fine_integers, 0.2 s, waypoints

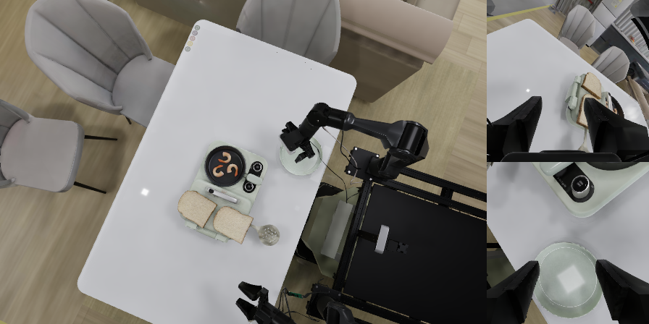R 362 -202 121, 7 44 -89, 79 -57 -22, 73. L 345 319 234, 88 -5 -47, 23 -83 50, 56. Camera 465 22 1137, 5 -11 -99, -92 -39 0
36209,-20187,12062,-24655,-11913,-3756,7340,34505,31876,23417,23468,6719,13840,5576

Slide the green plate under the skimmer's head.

33287,-23374,9293,-23761,-14420,-2205,7642,34502,31868,23405,23466,6717,13837,5597
